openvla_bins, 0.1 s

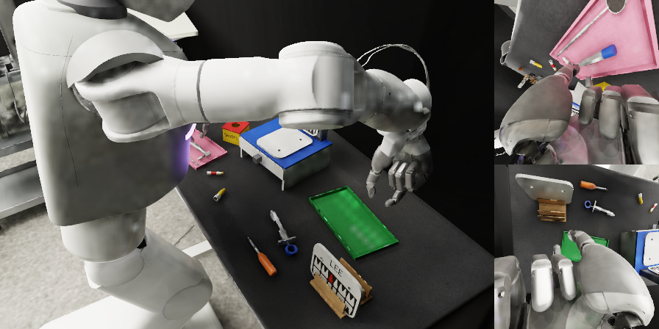R 299 76 877, -49 86 15, -87 -48 -11, 31, tips -50 -74 197, -48 -114 197, -30 -74 98, -9 -79 96, 11 -86 85. L -171 -91 1325, 21 90 38, 75 -40 53, 24, tips -49 78 195, -49 113 197, -25 80 101, -5 81 94, 14 86 83. Camera 819, 0 -77 -63

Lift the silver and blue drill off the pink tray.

128 128 128 128 128 128 85 128 128 128 128 128 128 128 128 128 128 128 128 128 128 128 128 129 128 128 129 130 63 128 128 128 128 128 128 128 128 128 128 128 128 128 128 128
